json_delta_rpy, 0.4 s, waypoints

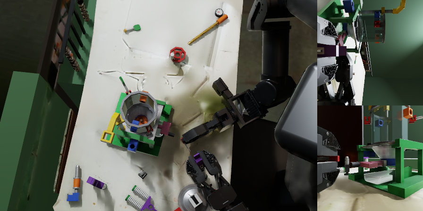R 275 -28 64, 75 66 -2, -1 -1 -100, 11. L 232 24 85, 71 -70 1, -70 -71 1, 20. Camera 304 198 1105, 8 -29 -96, -97 -26 0

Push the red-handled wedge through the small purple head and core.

{"right": {"position": {"x": 0.1, "y": 0.2, "z": 0.2}, "rotation": {"roll": -0.1, "pitch": 0.1, "yaw": 0.7}, "grip": 0.00}, "left": {"position": {"x": -5.3, "y": 4.1, "z": 1.5}, "rotation": {"roll": 0.0, "pitch": 0.1, "yaw": -0.1}, "grip": 0.07}}
